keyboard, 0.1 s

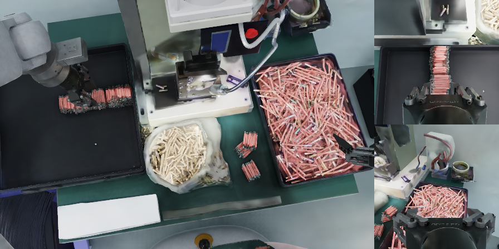R 359 843 265, -37 57 73, 90 0 45, 102. L -222 935 362, 25 97 4, 16 0 -99, 41. Camera 1012, 0 95 30, 100 0 0

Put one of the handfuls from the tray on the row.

L> f1 x15
